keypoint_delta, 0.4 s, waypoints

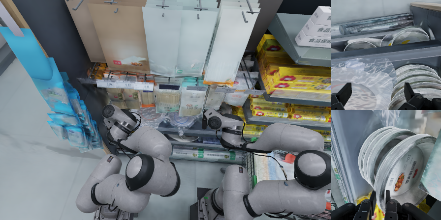R 407 1030 601, 38 78 50, 7 -57 82, 19. L -235 1046 594, 8 93 37, -98 0 22, 89. Camera 1196, 2 83 55, 100 -3 0

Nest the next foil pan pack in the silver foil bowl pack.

R444499443537490466548512431 L500500500496500501504500499
